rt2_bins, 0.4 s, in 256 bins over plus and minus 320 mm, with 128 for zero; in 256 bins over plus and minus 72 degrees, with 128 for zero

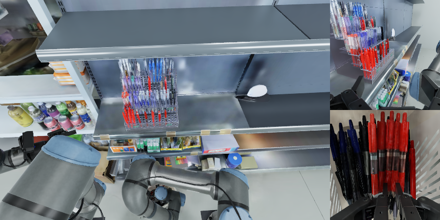R 276 -21 84, 19 6 -98, 94 28 20, 14. L 326 290 884, 41 -89 -18, -91 -42 0, 88. Camera -44 -58 1525, 62 -3 -78, -5 -100 -1

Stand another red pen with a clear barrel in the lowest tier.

0 123 135 128 127 133 128 212 128 128 128 128 128 128 0
